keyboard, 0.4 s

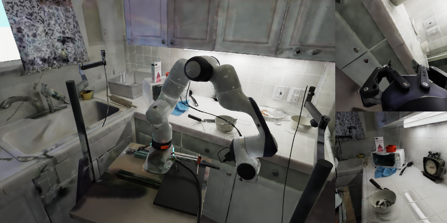R 478 688 818, 49 44 75, 64 -77 3, 62. Camera 676, 0 44 90, 100 0 0

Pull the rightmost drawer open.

> d33 f30 s14 i1 e10 l6 x1
